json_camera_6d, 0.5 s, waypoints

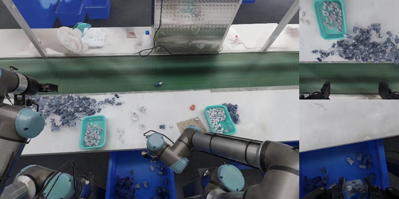R 21 345 966, -1 54 84, 99 11 -6, 40. L -471 -42 761, -2 8 100, -100 3 -2, 87. Camera 1047, 1 -55 -84
{"right": {"position": [0.021, 0.345, 0.966], "rotation": [0.123, -0.832, 0.541, 0.992, 0.108, -0.059], "gripper": 0.040}, "left": {"position": [-0.471, -0.042, 0.761], "rotation": [0.035, 0.996, -0.077, -0.999, 0.033, -0.020], "gripper": 0.087}}

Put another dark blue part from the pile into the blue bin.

{"right": {"position": [0.021, 0.345, 0.962], "rotation": [0.122, -0.832, 0.542, 0.992, 0.108, -0.059], "gripper": 0.057}, "left": {"position": [-0.471, -0.042, 0.761], "rotation": [0.035, 0.996, -0.077, -0.999, 0.033, -0.020], "gripper": 0.088}}
